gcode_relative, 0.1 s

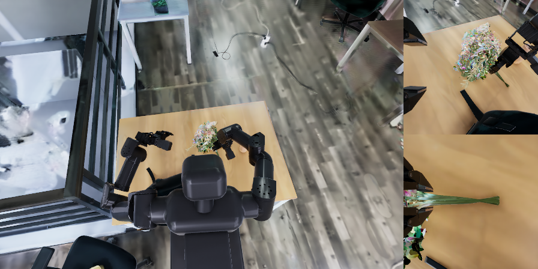R 495 -110 44, 11 30 -95, -42 88 23, 22. L 465 181 286, 33 -51 -79, -76 35 -55, 59. Camera -156 6 1469, 48 -2 -88, -6 -100 -1

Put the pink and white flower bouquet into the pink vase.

T1 G91 G1 X1.2 Y-0.1 Z2.9 A0.1 B-0.1 C0.0 S0.0
T2 G91 G1 X0.0 Y0.0 Z0.0 A0.0 B0.0 C0.0 S60.1
